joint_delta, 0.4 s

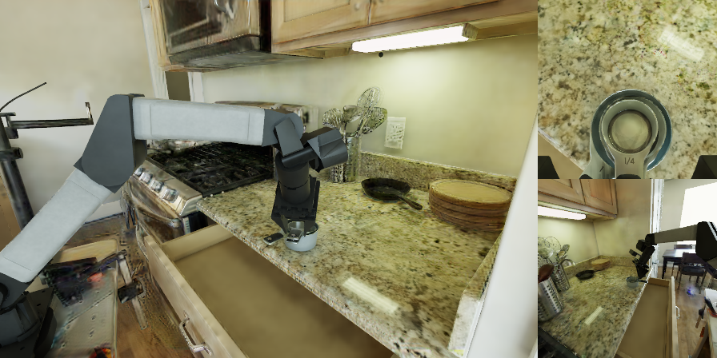R joints -16 137 130 -66 -31 -57, 507 -87 65, 38 42 -82, 72 -69 -2, 38. Camera 222 -498 361, 45 83 -33, 87 -48 -3

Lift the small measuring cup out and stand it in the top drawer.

R500500504498500499499
